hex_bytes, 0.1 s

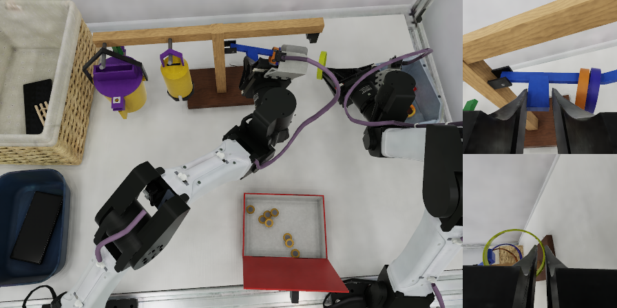R 223 720 457, -34 25 91, 34 93 -14, 6. L 44 631 432, -9 -1 100, 94 33 9, 25. Camera 811, -1 94 33, 100 1 0

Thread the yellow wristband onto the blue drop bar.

7FE8047FE7FA7FF807FFF800800800800800800FFF
